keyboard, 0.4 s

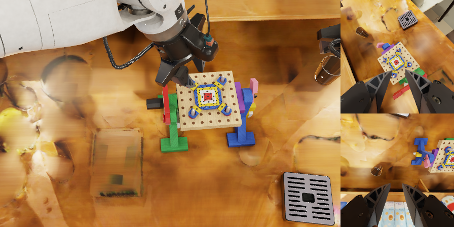R 326 507 382, -4 96 29, -100 -2 -8, 30. L 50 534 329, 36 93 -2, -49 18 -85, 41. Camera 784, 0 91 42, 100 0 0

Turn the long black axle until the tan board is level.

L> a31 r3 s1 k5 q5 l14 x1
